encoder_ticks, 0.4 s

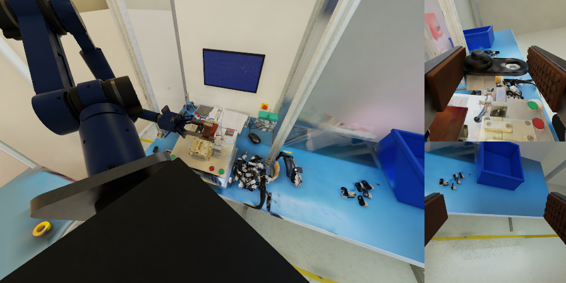R joints -90 13 110 -85 126 1, 329 -503 699, 78 2 -63, 32 -87 38, 75. L joints 84 -9 -111 -44 -87 6, 301 424 316, 48 -87 -10, -87 -46 -17, 52. Torso joints 226. Base. Head 45 47. Camera 5 43 753, 48 48 -73, 71 -71 0
1022,2194,3298,1084,3480,2063,75,3008,1945,782,1550,1059,2111,52,226,0,0,2048,2558,2582

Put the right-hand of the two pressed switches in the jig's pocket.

1022,2194,3298,1084,3480,2063,75,3028,2112,925,1551,1063,2142,41,226,0,0,2048,2557,2582
